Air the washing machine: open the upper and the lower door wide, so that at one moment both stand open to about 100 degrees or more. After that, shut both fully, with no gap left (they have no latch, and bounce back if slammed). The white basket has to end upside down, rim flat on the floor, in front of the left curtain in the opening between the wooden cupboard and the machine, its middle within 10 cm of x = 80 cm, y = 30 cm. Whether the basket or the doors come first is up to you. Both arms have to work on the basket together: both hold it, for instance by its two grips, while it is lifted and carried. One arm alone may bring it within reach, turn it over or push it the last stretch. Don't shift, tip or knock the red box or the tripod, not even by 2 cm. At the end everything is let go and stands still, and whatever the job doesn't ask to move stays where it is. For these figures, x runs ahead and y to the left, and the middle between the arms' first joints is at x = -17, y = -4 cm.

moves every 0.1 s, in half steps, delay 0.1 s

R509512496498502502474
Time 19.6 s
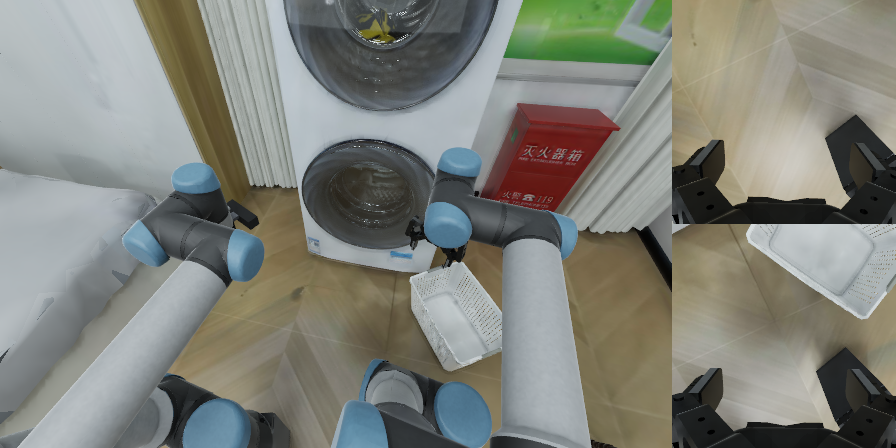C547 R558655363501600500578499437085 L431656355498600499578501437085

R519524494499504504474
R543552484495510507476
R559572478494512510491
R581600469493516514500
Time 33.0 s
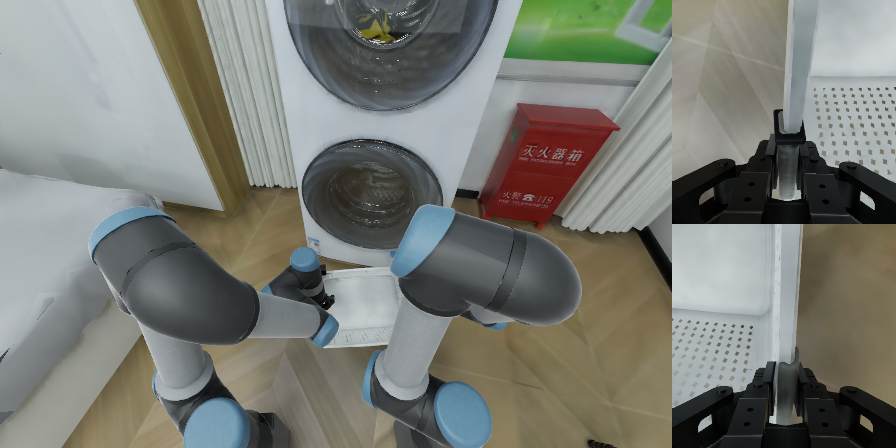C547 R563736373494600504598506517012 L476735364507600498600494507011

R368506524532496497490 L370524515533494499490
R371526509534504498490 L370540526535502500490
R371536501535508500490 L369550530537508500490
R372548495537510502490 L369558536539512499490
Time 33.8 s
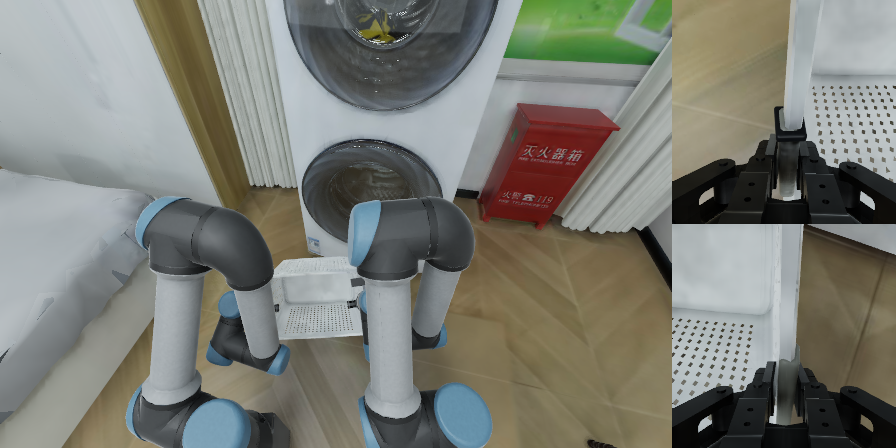C547 R513747379498586551599496510012 L426751376510589545599491496011

R370560499537512500490 L371556548539512499490
R369562503537512500490 L372556550539512499490
R369566503537512500490 L372556552539512499490
R379566507535510500490 L384554549537512500490
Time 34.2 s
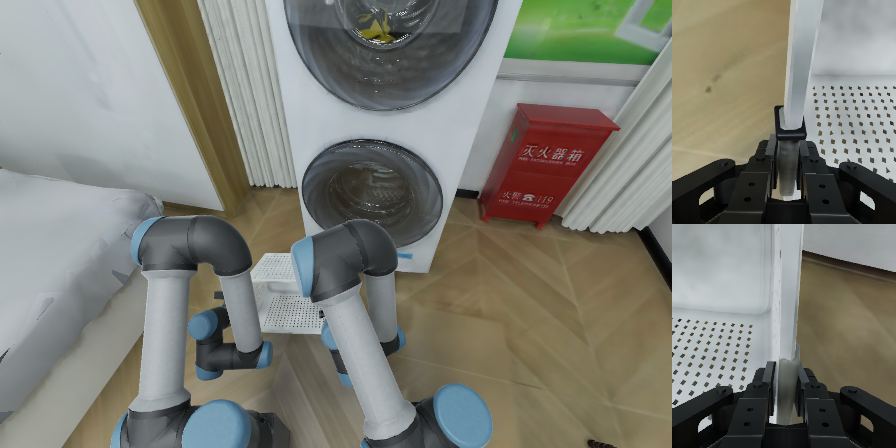C547 R492756380502573569600495503012 L406760384514577562599493488011

R389564507533510499490 L393552545535512500490
R413560506524506499490 L419548533527508500490
R433558503518504500490 L438546525520506499490
R462550503510502500490 L466542512512504499490
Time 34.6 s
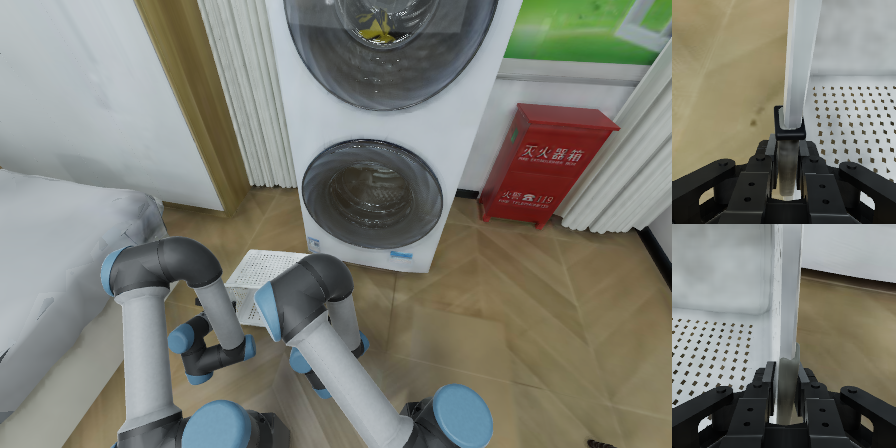C547 R473766382506558581600495496012 L387769392517563575598496481011

R475542500508500498490 L479538507508502498490
R491530498 L494526501
R493522497 L496518501
R498512498 L500508498
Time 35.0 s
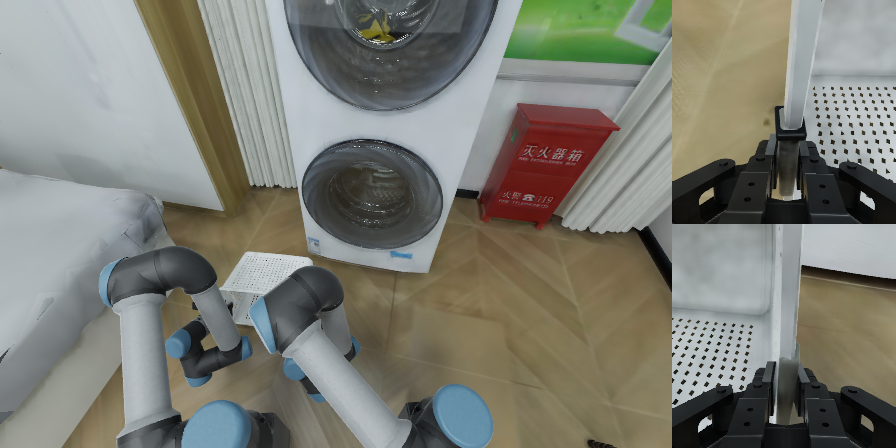C547 R469773382507554584600495495012 L383775394518560578598497480011

R499508496 L502506498
R501506496 L504504499
R501506496 L504504499
R502504498 L504502499
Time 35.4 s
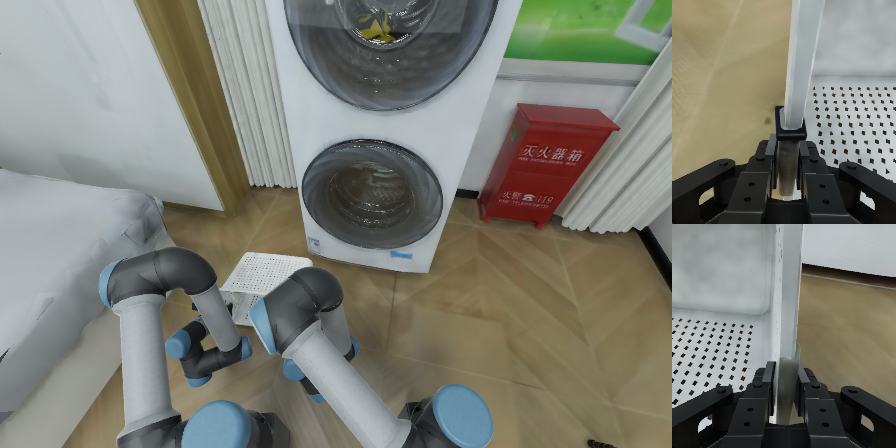C547 R469774382507554584600495495012 L382775394518560578598497480011

R502504498 L504502499
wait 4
R501500496500500500522 L502498498502502500523
R501500494500500500522 L501498496502502500523
R500500482500500500522 L498498482502500500523
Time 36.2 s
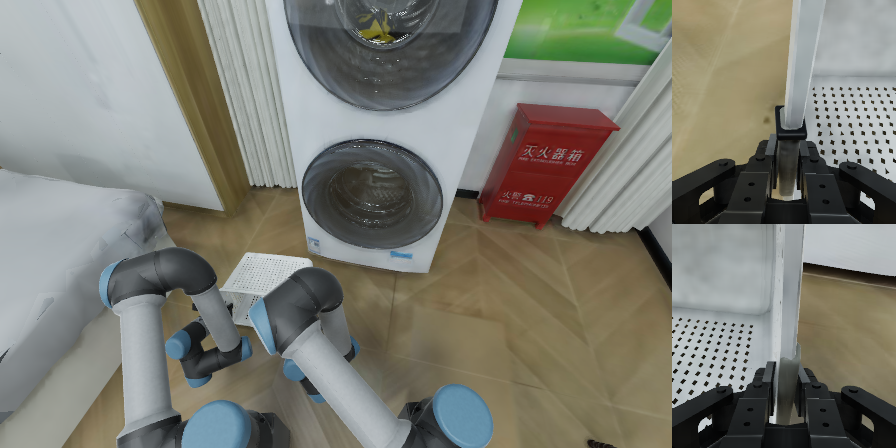C547 R469774382507554584600495495017 L383776393519560578598496479016

R499500469500500500513 L493498471500500500513
R500498457 L488498456
R499496453 L487498452
R499496461 L489498460
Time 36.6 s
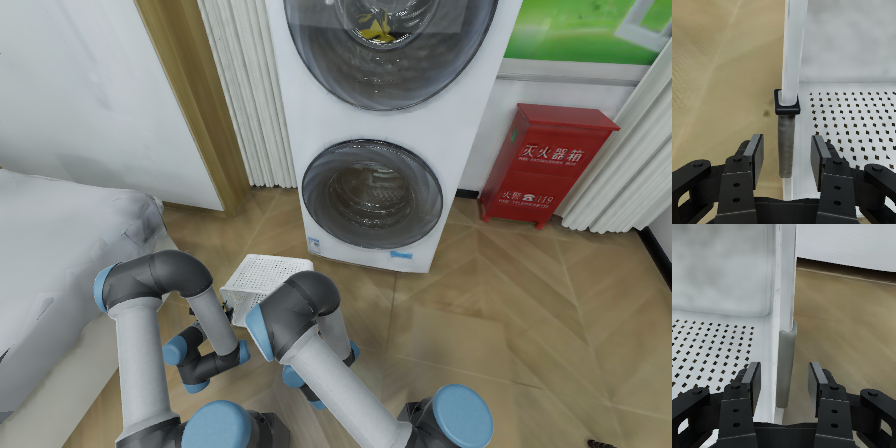C547 R469774376507554584600495495034 L381775388519559578598496479034

R500494471 L493500469
R499494488 L496502484
R499494494 L498504490
R498494500 L499504496
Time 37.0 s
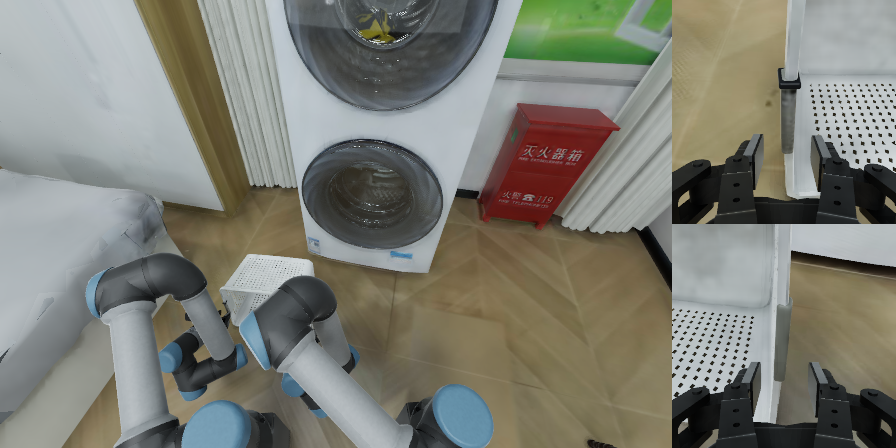C547 R469774371507554584600494495034 L380774384519559579598496479034

R498494502 L499504496
R498494502
R498494502
R498496502
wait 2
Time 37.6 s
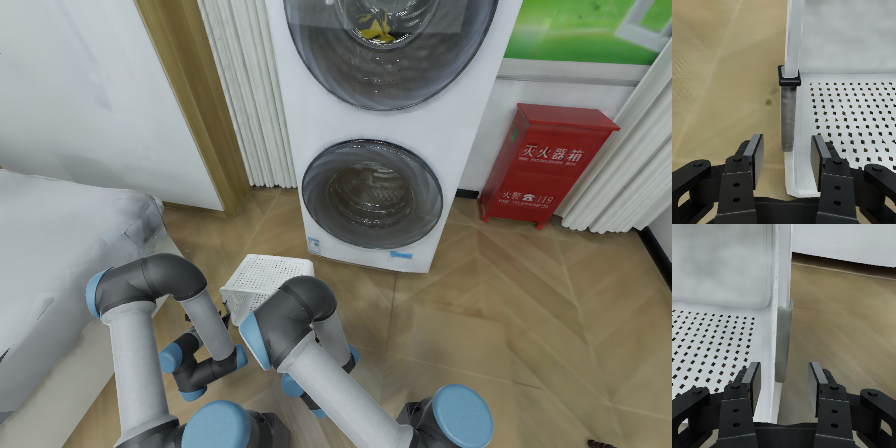C547 R469773371507554584600495495034 L380775383519559578598496479034

hold
R510498500495496503466 L490498500494502499466
R520496497492494508466 L480498501489504496466
R542494495481484517468 L454492506474508494468
R556492493474478522482 L439488512465512490482
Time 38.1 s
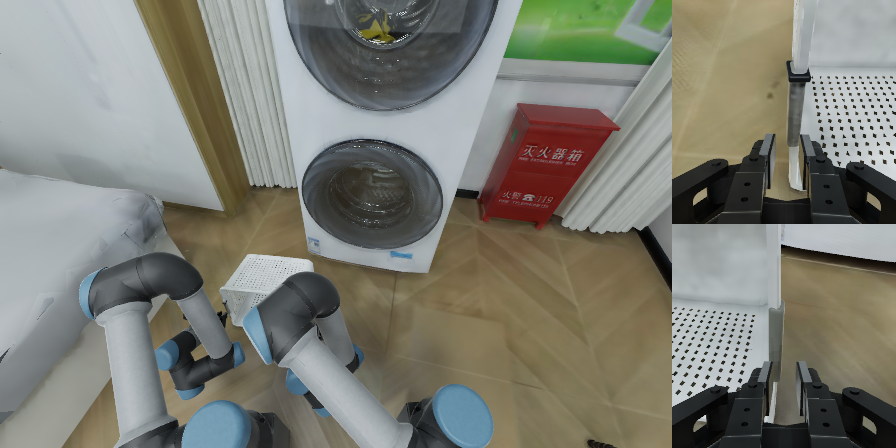C547 R471773371502557582600498498010 L378775383521563574597494478011

R565494508466468530500 L437484531454518486500
R558496522461466536500 L447484545449520483500
R539500553459464538500 L475488569445522484500
R520504569457464537500 L495490585443522484500
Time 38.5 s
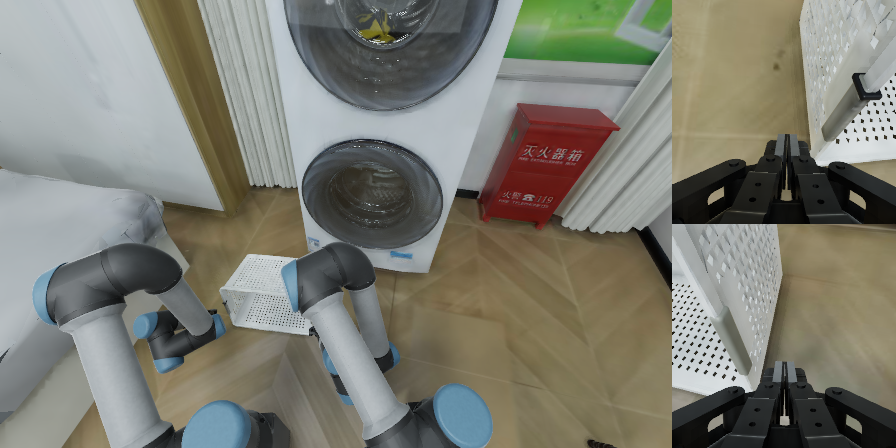C547 R481772373476571566597519515001 L369775387535580549593476472001

R503508592459464536499 L519494602445522484499
R498508597458464538499 L527494607445522484499
R493508602459464538499 L533496607445522484499
R493506602459464538499 L534498605445522484499
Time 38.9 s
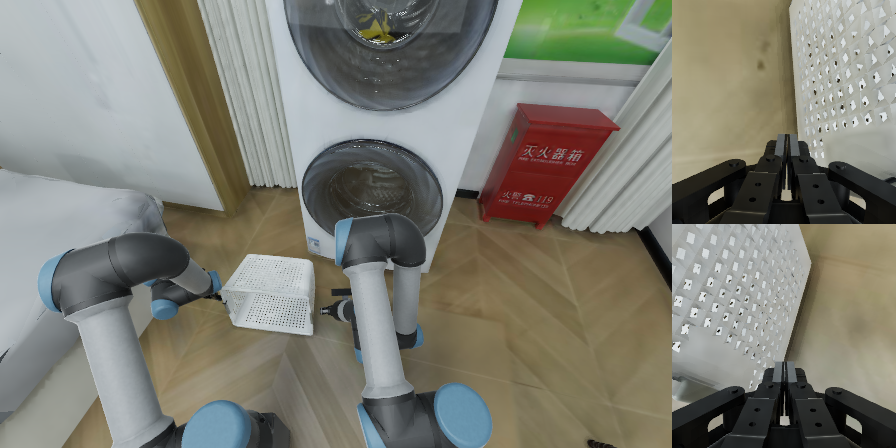C547 R482774389446576536584547527001 L371775404549587512585456473001

R489506593463466535499 L538500592449520485499
R485506586464468533499 L539500581454518488499
R477508569469472528499 L543504560463514490499
R473506560475476524499 L544504547467512491499
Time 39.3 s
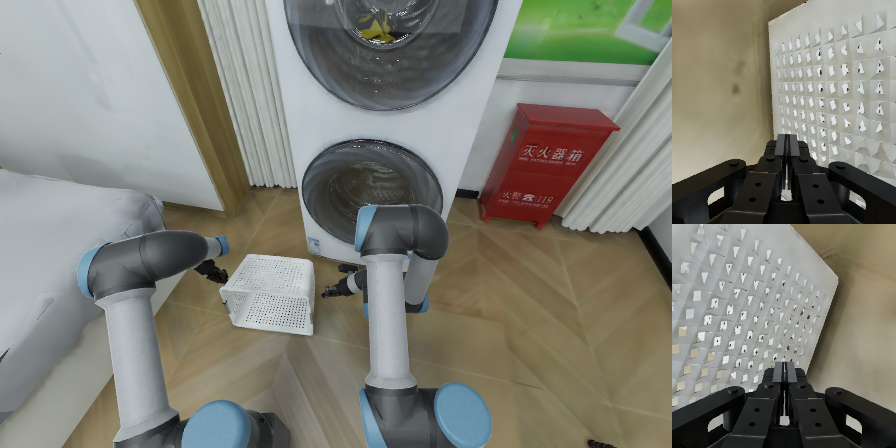C547 R480775405426567505565570529001 L378775419556580478578440480001

R471506542480482519499 L542506529476510493499
R472508529483486516499 L536504524480508494499
R477508516490490510499 L526502515489506496499
R481508508493494506499 L519500512493502497499
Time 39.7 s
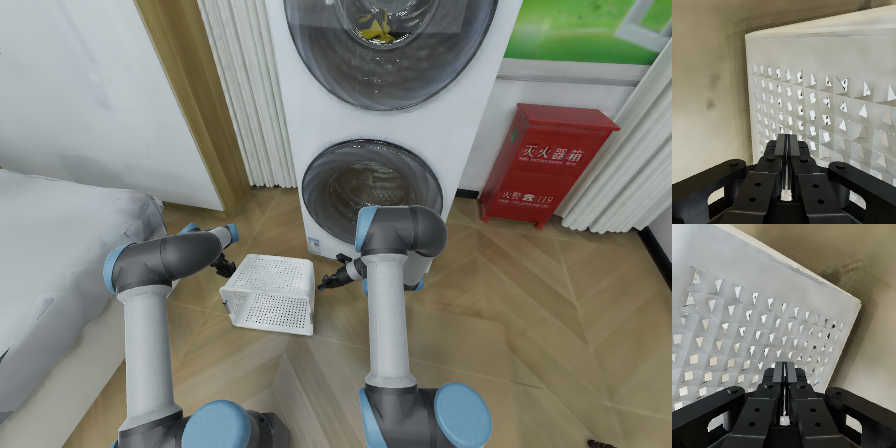C547 R475775413419557489553581526001 L385777424558573463574434485001

R486506501 L514498507
R489508496 L512500506
R491506496 L509498504
R493506495 L509498504
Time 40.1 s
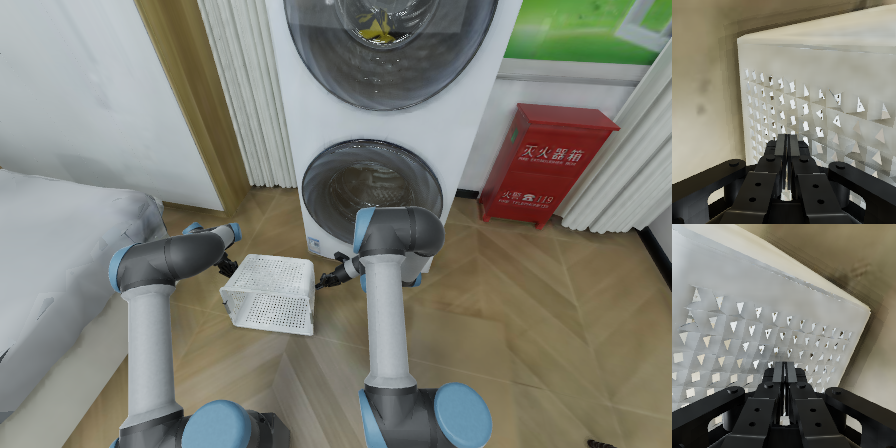C547 R473776414418555486551582526001 L387777424558571461573433487001

R493506495 L507496503
R495506495 L507496505
R495506495 L507494505
R495506495 L507494505
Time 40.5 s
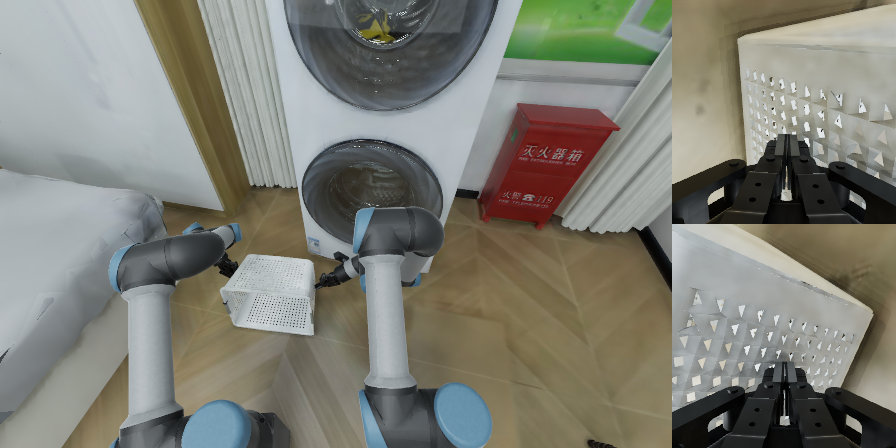C547 R472776414418556486551582526001 L387777424558572461573433487001

R495506495 L507494505
R494506493 L507494505
R494506493 L507494505
R494506493 L507494505
R494506493 L507494505
R494506493 L507494505
R493498497504498501499 L504486507506500499499
R490488500508498500499 L502476510510500500499
R482468510518496498499 L495454513522498497499
R477450518526496496499 L489438517530498497499
R468436530540494497499 L481424523542494495499
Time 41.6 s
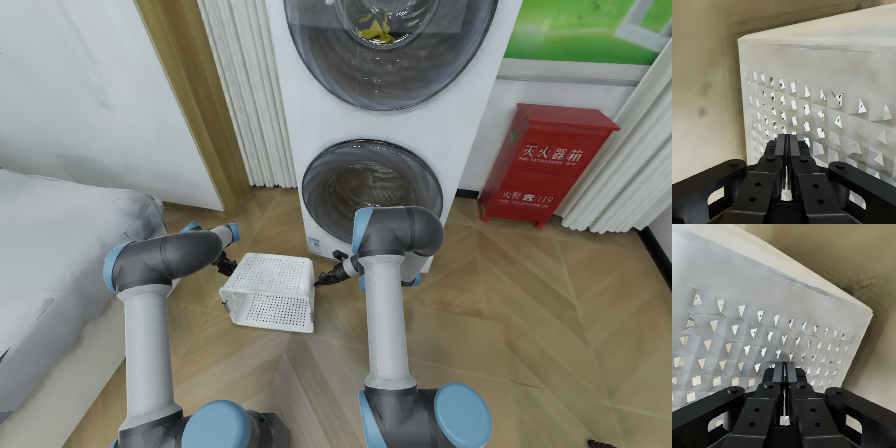C547 R471772416419557490552579532001 L386773425559574467573434482001

R463432537549492497499 L475422526548494495499
R457436545555490498499 L470426529554492496499
R453442546554490496499 L466432530556492495499
R451452546557490497499 L464440529559490497499
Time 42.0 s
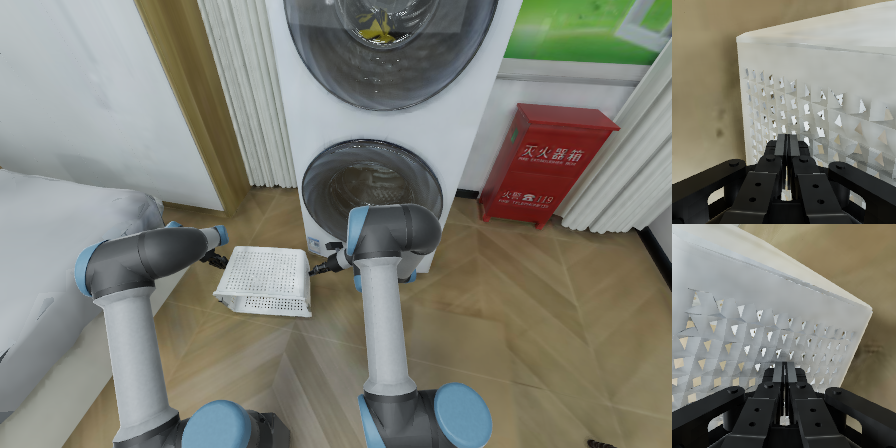C547 R466761423420560504552565556001 L380762428561579493573440466001

R449454547557488497499 L463446525560490494499
R451466544559488499499 L464456523561492496499
R450476540557488499499 L464464523559492499499
R451494536558490501499 L466476520560492501499
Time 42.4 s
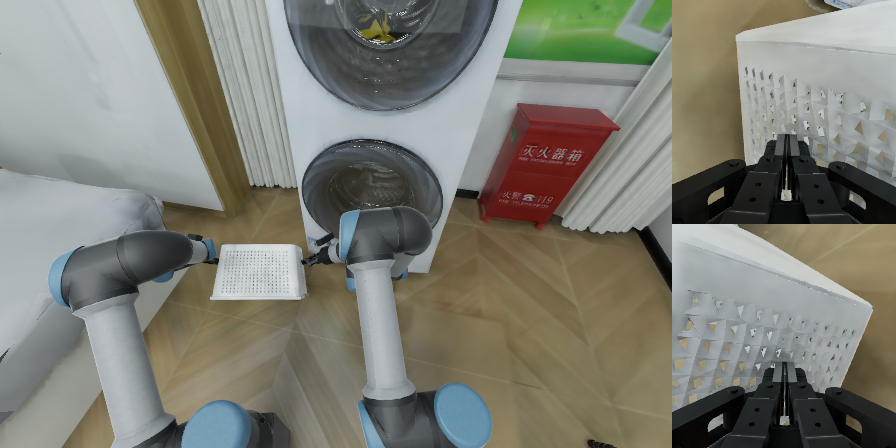C547 R458753433421557521548538579001 L372754432562574526574455451001

R452502534558488501499 L467488516558492501499
R452510532558490501499 L468500512560492501499
R453514529558488501499 L468506512558492501499
R455522529556490504499 L471516509558492501499
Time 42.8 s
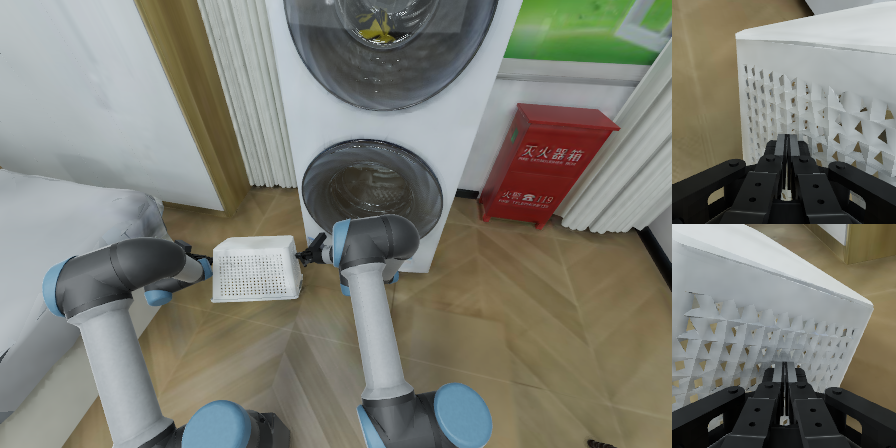C547 R451752440419546536543507590001 L365753435559560554578476442001

R457530526558488503499 L471522509558492501499
R460538522554490504499 L475530506554494504499
R461544517550490505499 L477536505552494504499
R470548511538492504499 L484538504540496503499
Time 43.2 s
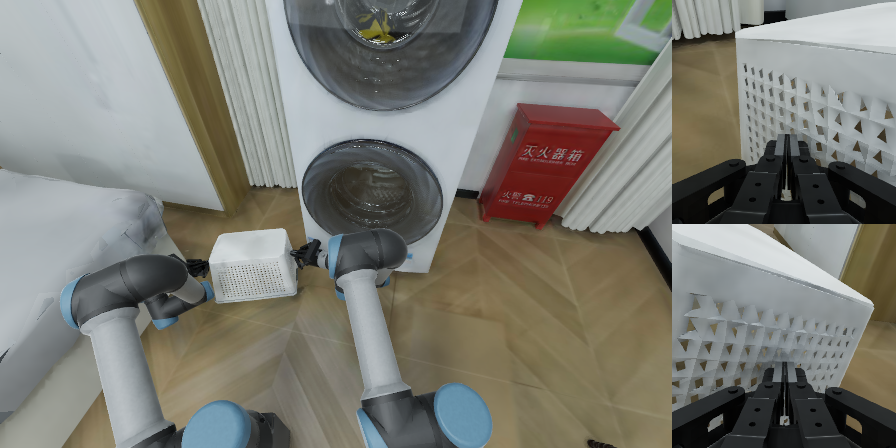C547 R444756446416530545539475589001 L359757436554538575581499442001

R475548506527494502499 L489540505529496502499
R483544498513496501499 L497532503515500501499
R488538494506498501499 L501528504508500500499
R492528492 L505518503
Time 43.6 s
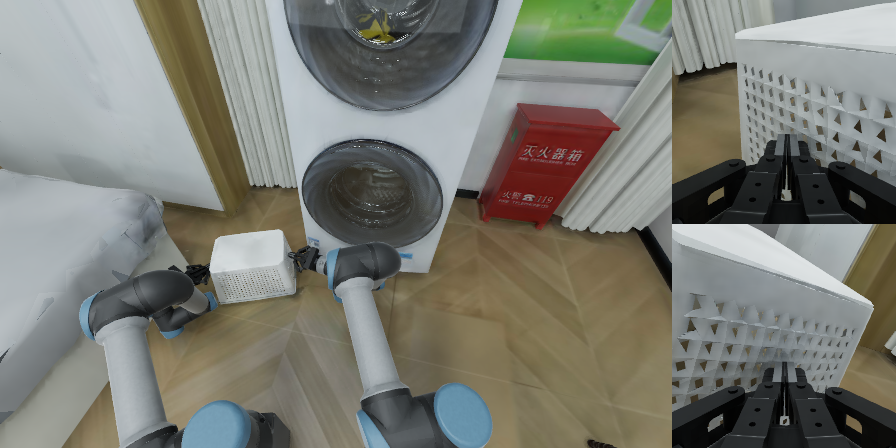C547 R441763448414521547537462585001 L356765436552526582583509445001

R492522492 L505512503
R498514492 L500502502
R503510493 L496498501
R515508494 L484496500
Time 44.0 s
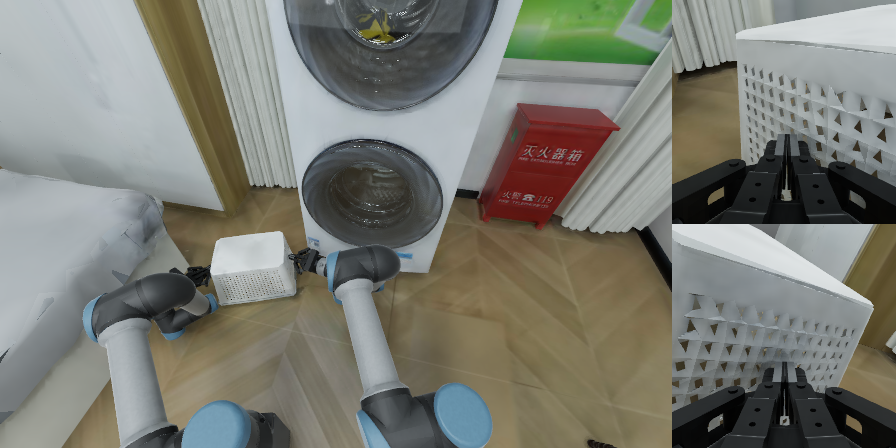C547 R441766448414521547537461584001 L356767436552525582583509445001

R526506498 L473498500
R522506499 L478498501
R510502500 L490498502
hold
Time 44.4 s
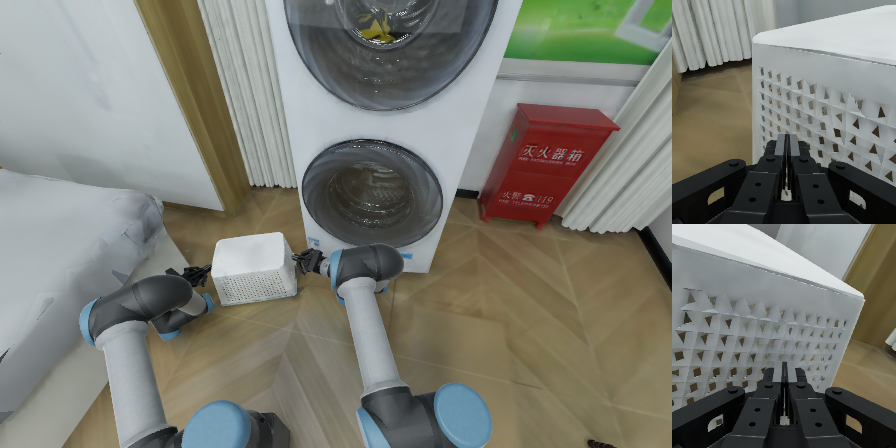C547 R445767448414521546536461585001 L353767436552525582583509444001

hold
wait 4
R505502495500500500540 L497500495500500500540
R510502490500500500540 L493500489500500500540
R524494472498502502540 L486500475498500500540
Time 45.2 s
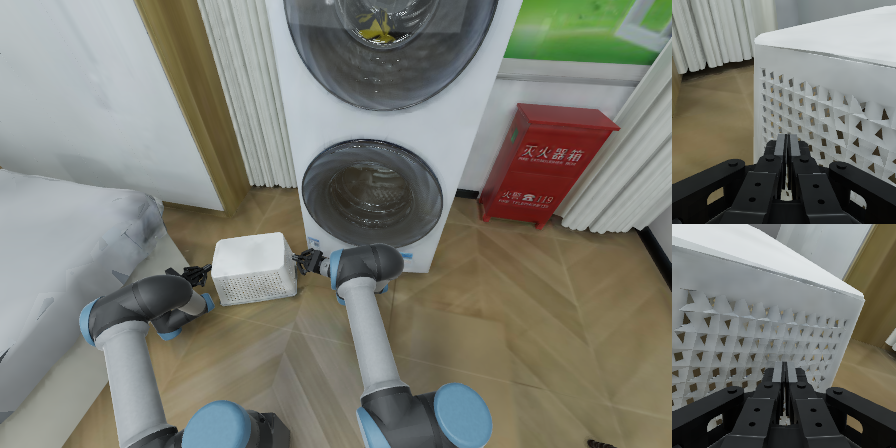C547 R445767447414521546536461585008 L352767436552525582582510444008

R536484459499506504540 L480498466498498500540
R557464434499514506540 L477496444496492501540
R568450421500520508540 L478494429494488499540
R580430410500526510535 L485492407488480501537
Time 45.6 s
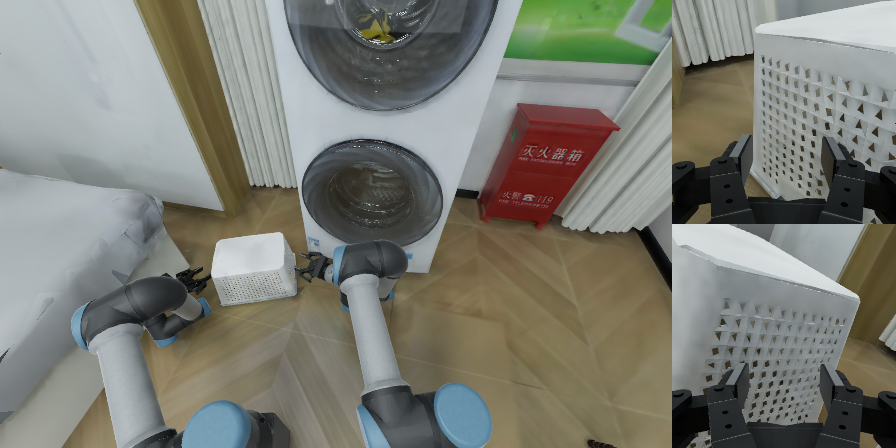C547 R452764438416519551542463583056 L349768428550526582584508446053

R584420411499528513523 L490492396486474501526
R587398425499532515512 L501494389484470502515
R589382441499534515500 L504496392484468502500
R588360463499534515500 L526502410482468500500
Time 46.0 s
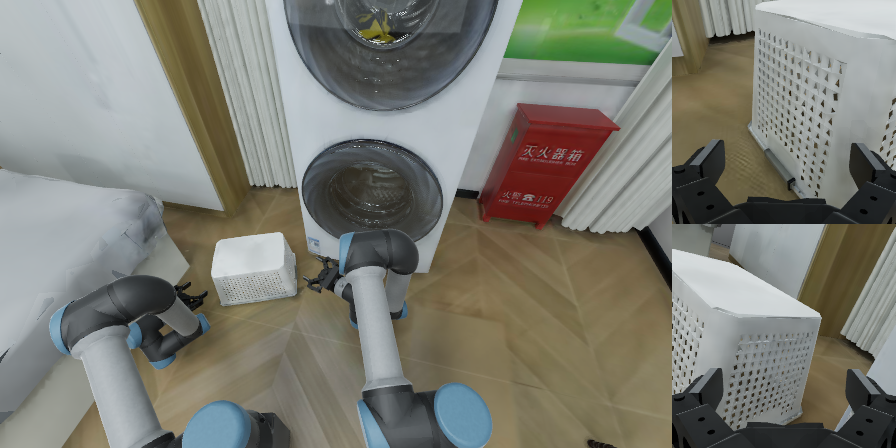C547 R467748423425513565559467574085 L349768409537534586591504459085

R589348476499534515500 L545506426482468500500
R589338486500536516500 L575516452484470500500
R590338488500536516500 L589520469484472502500
R590336490500536516500 L606530486484472502500
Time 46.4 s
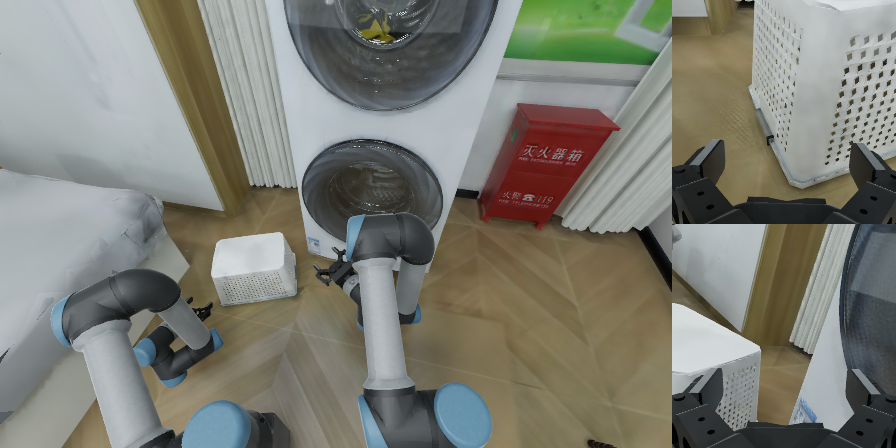C547 R483721418440507580576474559085 L358771396520544587598501478085

R590338488499536515500 L607536492484474500500
R591338487499536515500 L610542504485474499500
R591338485499536515500 L607546512485476499500
R591338485500536516500 L605548521486476501500
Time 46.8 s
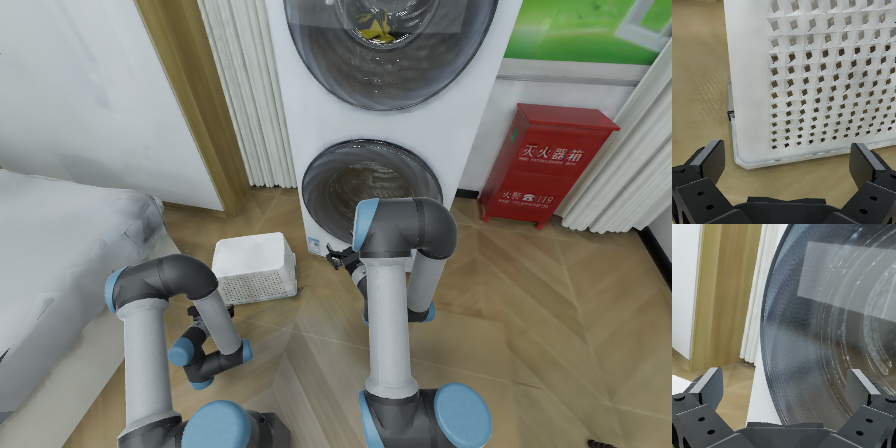C547 R502688416462502592591483538085 L379779396503554584600500497085

R591338485500536516500 L604550523485476499500
R591340485500536516500 L595544528488480501500
R591338485500536516500 L585538530490482500500
R581356486499534515500 L561524531494490499500
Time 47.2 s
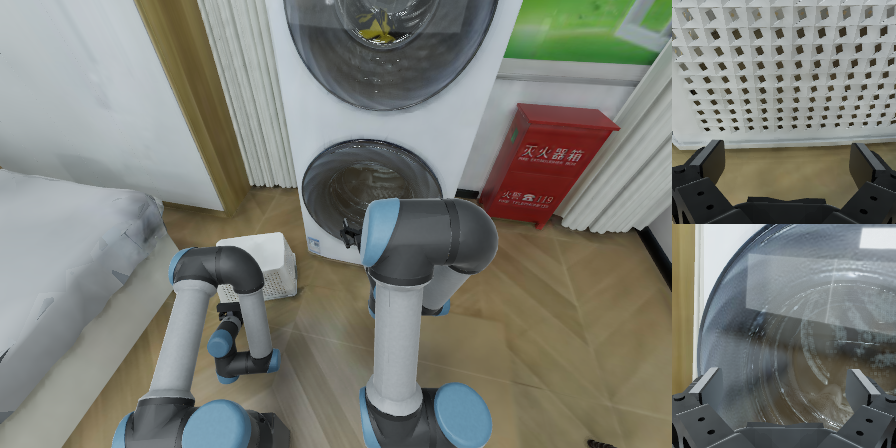C547 R516663413480500598598492519085 L395786401493559580600500509085

R573370487499530513500 L546514530496492499500
R551412490498520509500 L524504523
R537434491499514506500 L517500521
R518472498501506504500 L505496513
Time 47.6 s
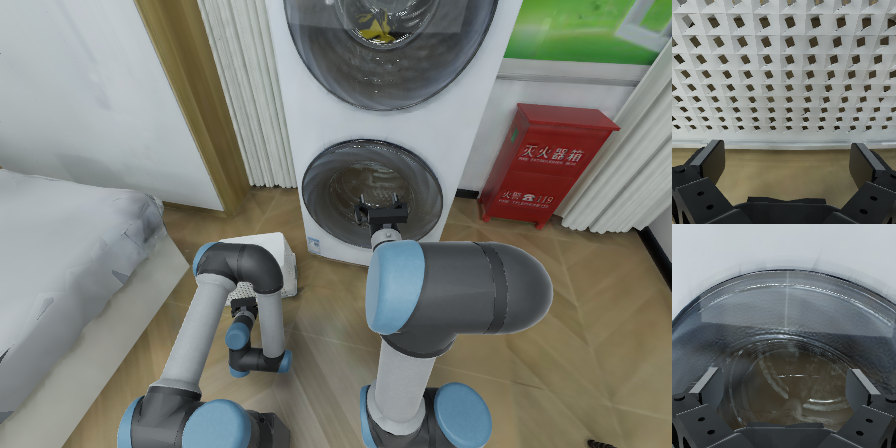C547 R528641411497500600600499503085 L403790405490562578599500513085

R508486500 L504494509
L501492504
L501492504
L501494504
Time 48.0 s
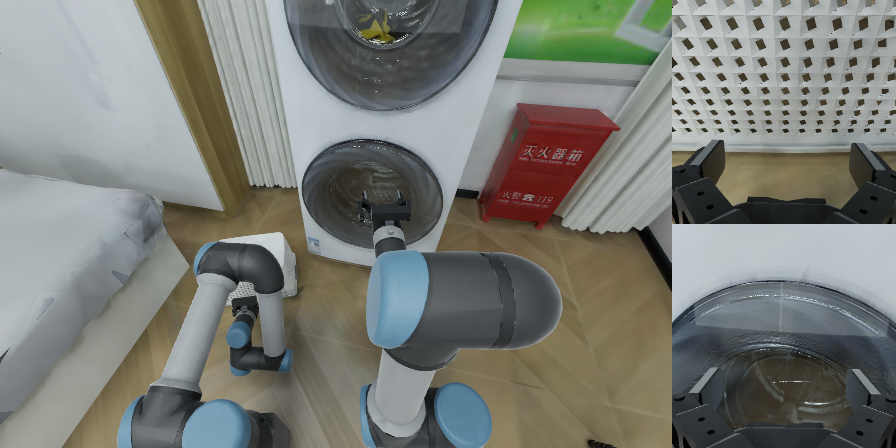C547 R529639411499500600600500501085 L403790406490562578599500513085

L501494504
L500496502
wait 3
R506490501500496502500 L499498504
R511480504503494503500 L498498509
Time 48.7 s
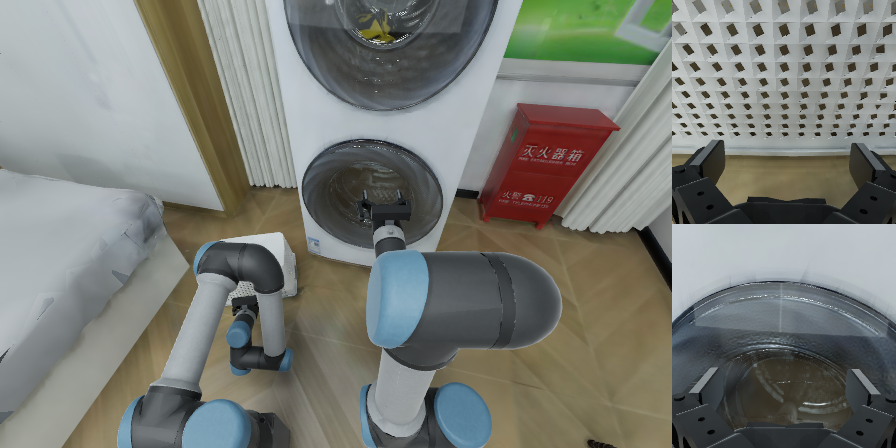C547 R529639411499500600600500501085 L403789407490562578599500513085

R526454506506486509500 L494498518
R535438508509480514500 L491498525
R551410509515472519500 L488496538
R556400512517468521500 L488496544
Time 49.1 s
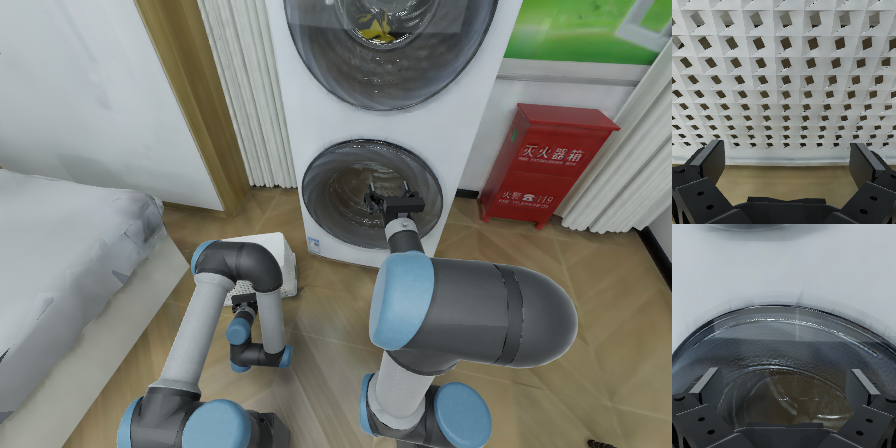C547 R534630412489495599599507511085 L402789410490562578599500513085

R562392512517466521500 L487498558
R560392513517466521500 L487498567
R560394511517468521500 L487498587500502500500
R560396511517468521500 L487498597
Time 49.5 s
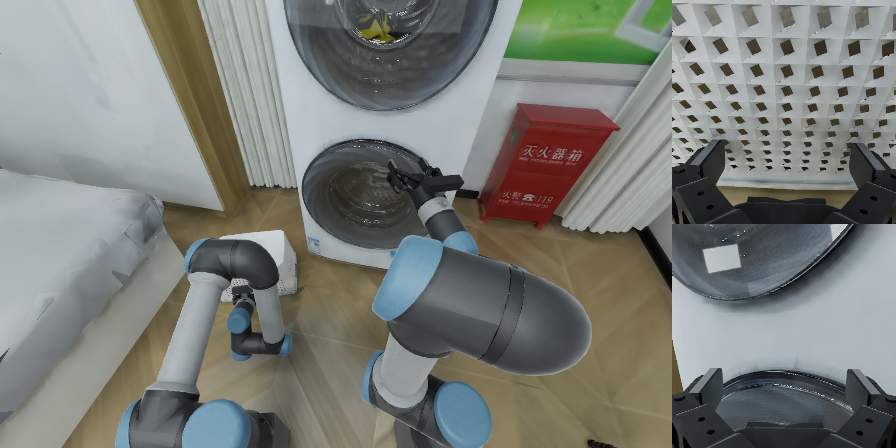C547 R545611415470482594593517533085 L400788420490562578599500513085

R560404511515468519500 L490498609500506500500
R560408509513470520500 L490498609502506500500
R557418507512472518500 L491498611502506500500
R555422508512474518500 L491498611500506500500
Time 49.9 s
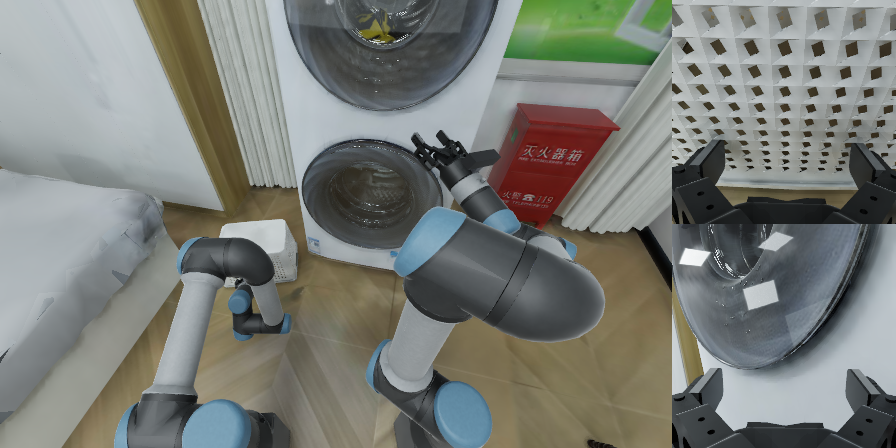C547 R555593416456469584582524552085 L399788439492562578600500510085

R555426508512474518500 L491500611
R555426508512474518500 L488500609500506500500
R549432509512476516500 L488500609502506500500
R546438514509478514500 L490504607500506500500
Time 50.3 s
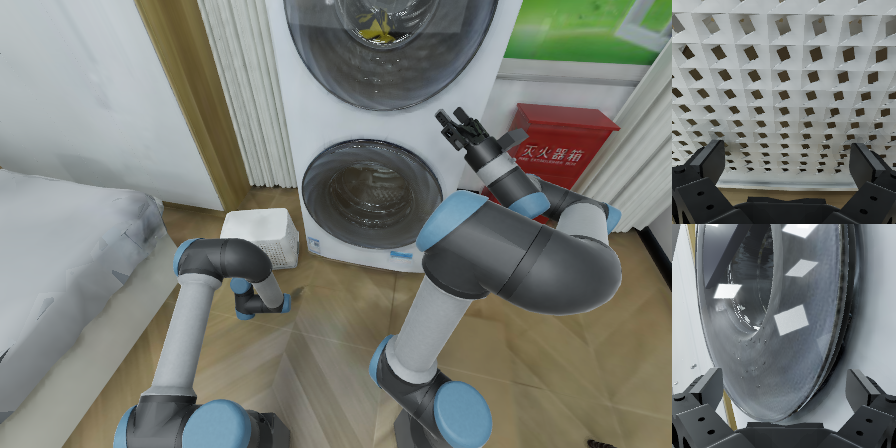C547 R565579418447457573569528567085 L398788459495562579600500506085

R534454523507484511500 L490506601500504500500
R526464531504490507500 L491508594498504500500
R512482534 L490508574
R504488536 L493508559
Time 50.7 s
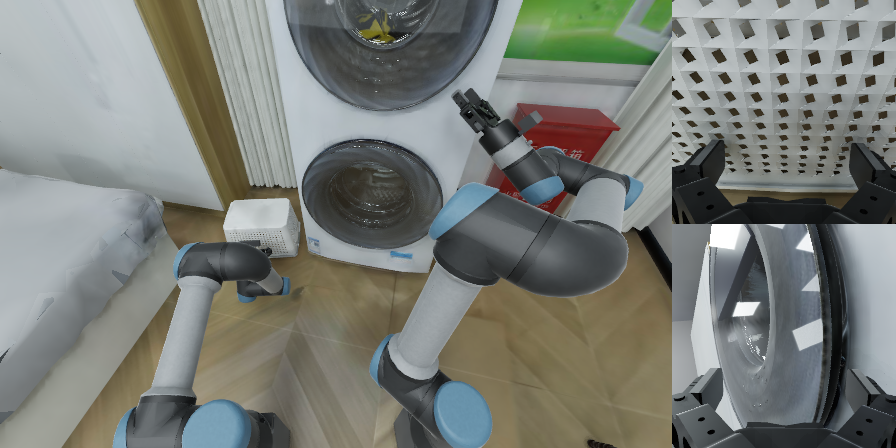C547 R571571422443451566561529574085 L396787478497561579600500503085

R500498527 L495510532
R499498521 L496510519
R500500508 L497510503
R499500504 L496510499
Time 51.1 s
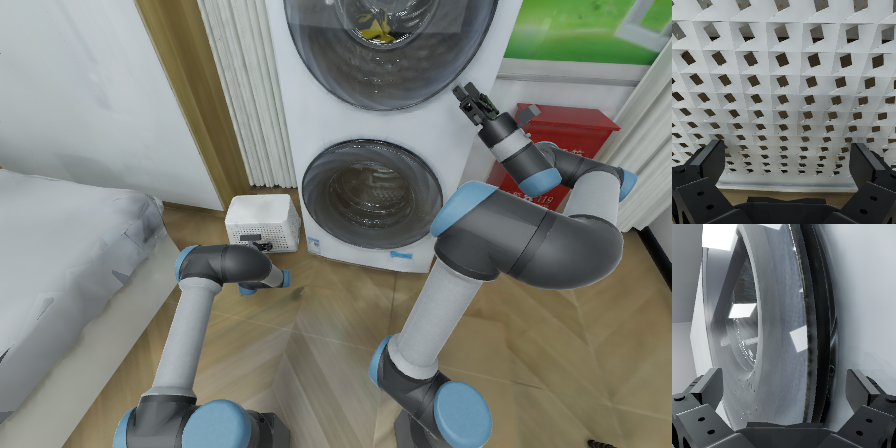C547 R571570426443450566560529574085 L396787485498562579600500503085

L497510497
L497510497
L497510497
L497508497
